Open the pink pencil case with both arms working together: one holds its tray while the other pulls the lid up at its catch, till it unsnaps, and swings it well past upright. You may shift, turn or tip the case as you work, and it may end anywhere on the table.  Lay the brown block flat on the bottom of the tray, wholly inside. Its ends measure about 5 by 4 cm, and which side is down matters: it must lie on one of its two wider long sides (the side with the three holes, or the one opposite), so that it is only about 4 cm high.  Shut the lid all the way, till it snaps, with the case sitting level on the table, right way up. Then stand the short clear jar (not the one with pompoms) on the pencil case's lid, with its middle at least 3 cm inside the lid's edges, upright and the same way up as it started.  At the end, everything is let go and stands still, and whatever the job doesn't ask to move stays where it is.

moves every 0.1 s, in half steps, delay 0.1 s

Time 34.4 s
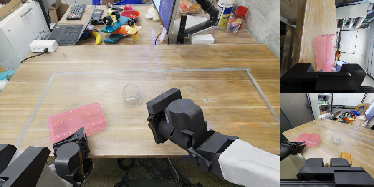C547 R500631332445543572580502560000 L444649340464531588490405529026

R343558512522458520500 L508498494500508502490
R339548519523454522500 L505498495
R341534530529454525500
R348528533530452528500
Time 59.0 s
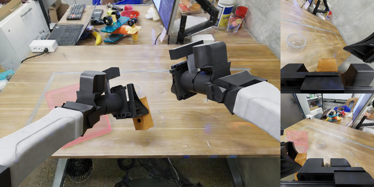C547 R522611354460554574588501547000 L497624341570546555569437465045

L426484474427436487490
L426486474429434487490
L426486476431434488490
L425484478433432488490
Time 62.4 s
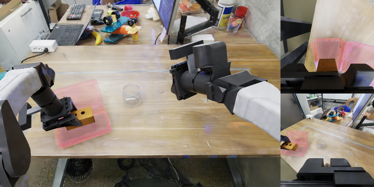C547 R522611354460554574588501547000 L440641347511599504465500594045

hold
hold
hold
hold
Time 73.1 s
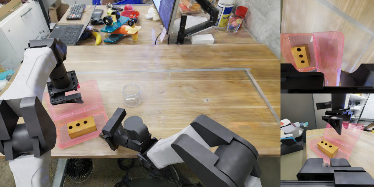C547 R456655338412520543544499590000 L436635373490598515466482592074

R499496504 L532472446493502494500
L538474437492502492500
L542474430488502491500
L542480428490502491500
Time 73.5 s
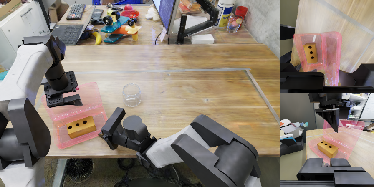C547 R455655338412519543544499590000 L439629364490599513466485593074

L542488430492500492500
L542500430494500492500
L539506439498500493500
L535518449
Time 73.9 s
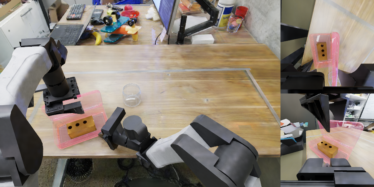C547 R455655338412519543544499590000 L444627352492599508467490594074

L534524455
L533534458503500495500
L532538462505500495500
L530546470505498495500
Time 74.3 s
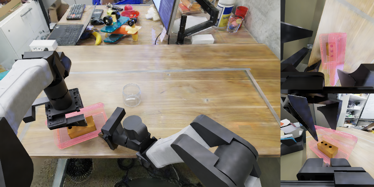C547 R455655338412519544544499590000 L448631342492599507467491594074

L528550476505498495500
L524548487507498496500
L520546493507500496500
L516538500507500496500
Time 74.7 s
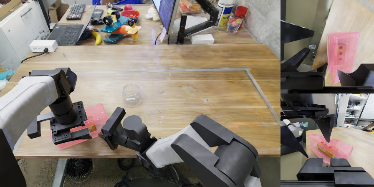C547 R455655338412519544544499590000 L451639335492600506467492594074

L515534506507500498500
L513534507505498497500
L513540505
L512548503
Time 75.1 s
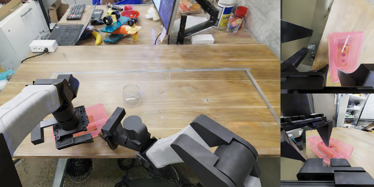C547 R455655339412519544545499590000 L452643334493599510467488594074

L510550500
R512496495 L510540502
R523490489 L509530504
R535486482 L509506504
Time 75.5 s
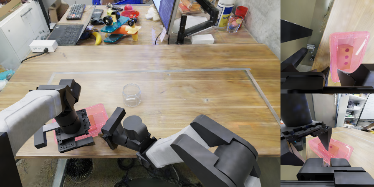C547 R455655339412519544545499590000 L452646334493599511466487593074

R545482476 L508488502
R535468484 L508486500495502497500
R518452492505498505500 L508476502
R510454492507496506500 L509474498
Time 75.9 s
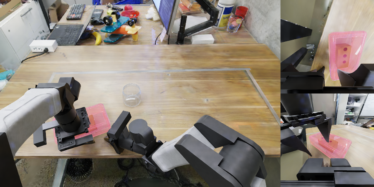C547 R461658336413522544546500589000 L452644335493599511466487593074

R509462488505496503500 L508474494495502497500
R512470486503496503500 L507474496
R511470488 L508476494
R511470490 L507480496
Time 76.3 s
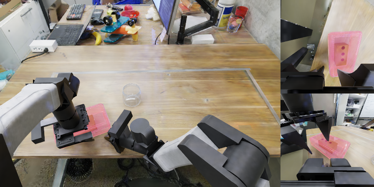C547 R461656336413521544545500589000 L452641335493599510466488593074

R508468492503496503500 L507480496
R506468493503496503500 L507478498
R506468493503496503500 L507476498
R506470493503496503500 L508476500
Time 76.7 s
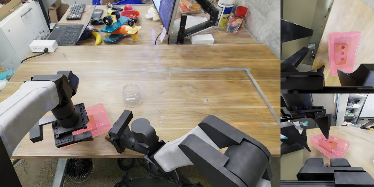C547 R462656335413521544545500589000 L452639335493599509466489593074

R505474495 L509482498
R503488497 L507488498
R503504497 L508492500
R503512495 L508492500
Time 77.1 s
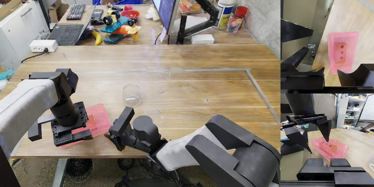C547 R462651335412518543544500590000 L452637334493599509466489593074

R503512497 L508492502
R502508499 L508492502
R500506500 L507494504
R500506500 L506498501
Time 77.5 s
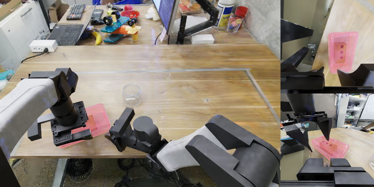C547 R462651335412519543544500590000 L453636334493599509466489593074

R500506500 L504500499
R500506500
R500504500
R500504500
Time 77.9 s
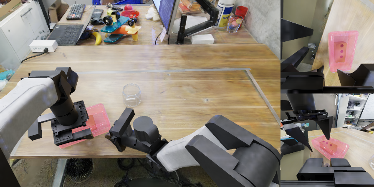C547 R463652335412519543544500590000 L453636334494599509466489594074

hold
hold
R526494496499506498514 L507494512503510503500
R551486492497512497506 L515486524507520504500
R583472504495520495518 L528474546514542510500
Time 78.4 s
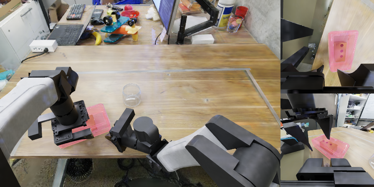C547 R464653334412521543544500590005 L454635335494599510468488594074

R599448524497528497509 L537470560517558514500
R601436543499532498529 L543480568516572518495
R600442545497532497514 L545490568517578523495
R607454550491534494522 L545500568518580527489
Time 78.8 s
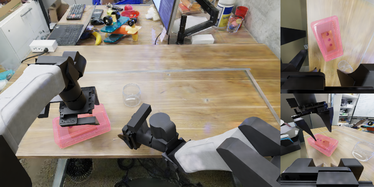C547 R479645337419523553555500584031 L462627344496597523495477597068

R618464557484538490511 L543506568521580532500
R613470560482538489510 L546510573525580535484
R600468563481536491500 L546514575526578537500
R583456573485534492500 L547518579528576538483
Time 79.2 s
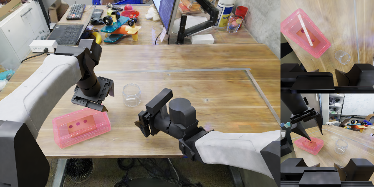C547 R497639347431529566570501572049 L471625353498593536536467587050

R581446583485534494500 L546520581528576540500
R558450574489528495500 L548522582529574542484
R540462563490522498500 L550524582531574542500
R519488533492512498500 L555532579532572545490
